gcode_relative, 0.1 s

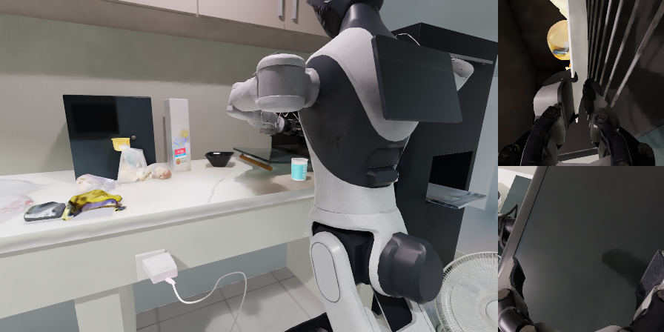R 459 -348 407, 79 20 -58, 25 -97 0, 120. L 536 -243 184, 18 -97 -16, -3 16 -99, 6. Camera -527 583 279, 88 -42 -22, -43 -90 0

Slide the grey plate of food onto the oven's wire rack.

T2 G91 G1 X0.1 Y-0.1 Z-1.9 A3.3 B0.8 C0.1 S0.0
